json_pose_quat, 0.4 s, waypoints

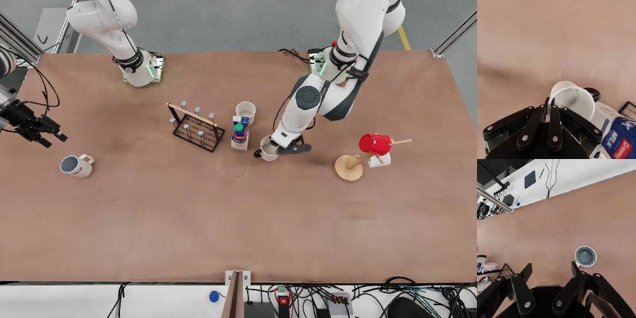R 507 -654 247, 37 37 -85, 10 -93 -36, 88. L 460 198 106, -1 -5 -100, 11 -99 5, 8. Camera 823 31 938, -34 -2 -94, 0 100 -2
{"right": {"position": [0.507, -0.654, 0.247], "rotation": [0.192, -0.962, -0.013, -0.195], "gripper": 0.088}, "left": {"position": [0.460, 0.198, 0.106], "rotation": [0.023, 0.998, 0.053, -0.007], "gripper": 0.008}}

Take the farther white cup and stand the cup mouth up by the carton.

{"right": {"position": [0.533, -0.751, 0.171], "rotation": [0.007, -0.997, 0.074, -0.009], "gripper": 0.089}, "left": {"position": [0.459, 0.201, 0.098], "rotation": [0.015, 0.998, 0.055, -0.003], "gripper": 0.000}}
